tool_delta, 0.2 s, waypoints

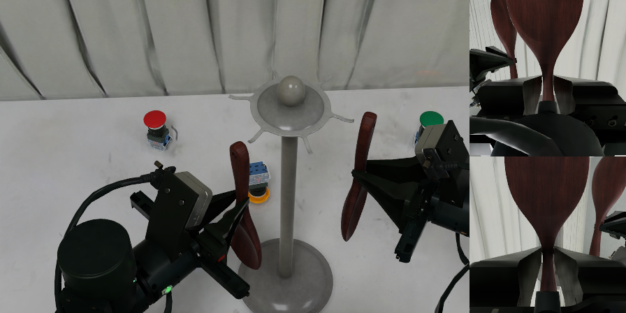R 122 543 423, -86 6 51, -51 -1 -86, 14. L -25 546 388, 70 8 71, -71 -2 70, 14. Camera 856, -4 77 64, 100 5 0

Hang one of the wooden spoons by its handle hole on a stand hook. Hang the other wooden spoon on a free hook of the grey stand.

R501501502499500501486 L491501499499497501486
